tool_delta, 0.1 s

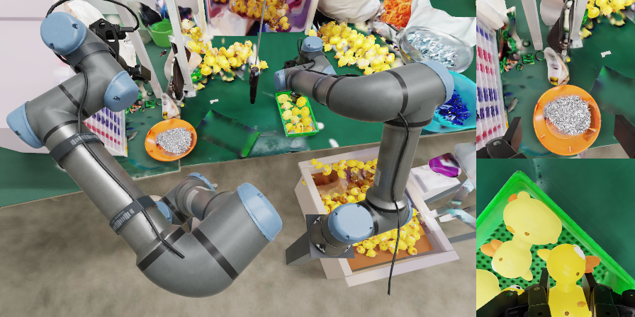R 280 964 822, 0 100 0, 62 0 79, 34. L -326 582 568, 0 88 48, 100 0 1, 88. Camera 1001, 0 89 46, 100 0 0

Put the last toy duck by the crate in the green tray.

R500500506500500500467
